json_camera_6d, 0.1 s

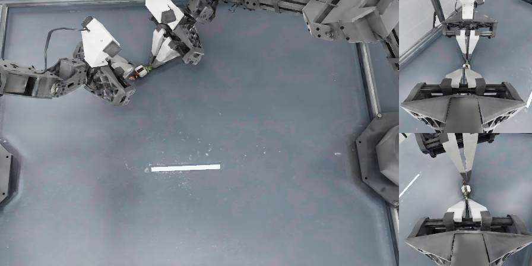R -103 -164 862, -61 65 45, -56 -76 33, 3. L -159 -140 823, 55 -27 79, 66 72 -21, 0. Camera 798, 0 -28 -96
{"right": {"position": [-0.103, -0.164, 0.862], "rotation": [-0.560, 0.048, -0.827, -0.559, -0.759, 0.334], "gripper": 0.003}, "left": {"position": [-0.159, -0.140, 0.823], "rotation": [0.515, -0.635, -0.576, 0.657, 0.724, -0.212], "gripper": 0.000}}

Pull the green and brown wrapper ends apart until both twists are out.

{"right": {"position": [-0.103, -0.164, 0.862], "rotation": [-0.560, 0.048, -0.827, -0.559, -0.759, 0.334], "gripper": 0.000}, "left": {"position": [-0.155, -0.140, 0.823], "rotation": [0.518, -0.628, -0.581, 0.651, 0.730, -0.209], "gripper": 0.000}}
